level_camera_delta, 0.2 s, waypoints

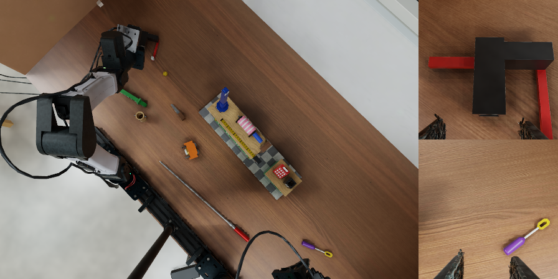R 251 685 -262, 67 63 39, 50 0 -86, 28. L -260 844 416, 11 70 71, 97 9 -23, 45. Camera 911, -1 99 11, 100 1 0

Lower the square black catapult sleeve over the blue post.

R500500500500500500501 L508525520498500500501
